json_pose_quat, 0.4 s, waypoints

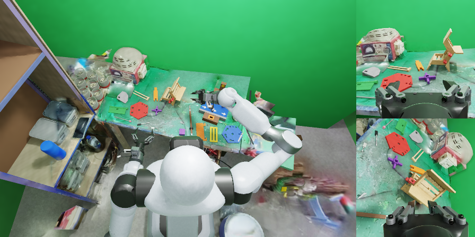R 594 -80 211, 51 57 -65, 78 1 62, 27. L 413 214 128, 95 -13 -27, -14 -99 -3, 90. Camera -128 30 1247, 48 -2 -88, -2 -100 1
{"right": {"position": [0.594, -0.080, 0.211], "rotation": [0.025, 0.565, 0.710, 0.419], "gripper": 0.027}, "left": {"position": [0.413, 0.214, 0.128], "rotation": [0.030, 0.795, -0.068, 0.602], "gripper": 0.090}}

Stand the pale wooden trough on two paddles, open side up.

{"right": {"position": [0.655, -0.035, 0.209], "rotation": [0.041, 0.384, 0.857, 0.341], "gripper": 0.026}}
